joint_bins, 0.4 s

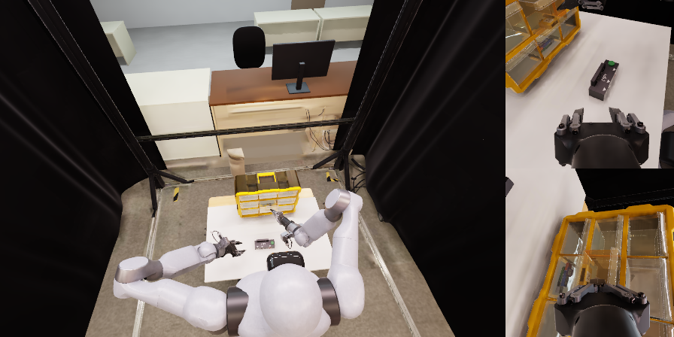R joints 37 70 -132 105 42 -19 56, 554 -65 168, 81 47 -35, 31 18 94, 0. L joints -20 -21 99 -113 -56 8 5, 363 131 93, 28 -60 -75, -90 -43 0, 50. Camera -80 74 1383, 63 -3 -78, -9 -100 -3

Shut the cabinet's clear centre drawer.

128 130 130 115 128 136 118 0 128 128 128 128 128 128 128 142
